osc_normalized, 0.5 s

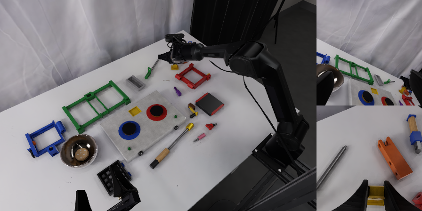R 567 -304 61, 56 -43 -70, -60 -80 1, 20. L 189 252 237, 97 -23 2, -20 -81 56, 100. Camera 0 227 697, 49 -37 -79, -60 -80 0

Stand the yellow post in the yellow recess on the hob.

[0.003, -0.003, 0.090, 0.000, 0.004, 0.001, 0.90, 0.000, 0.000, 0.000, 0.000, 0.000, 0.000, -1.00]
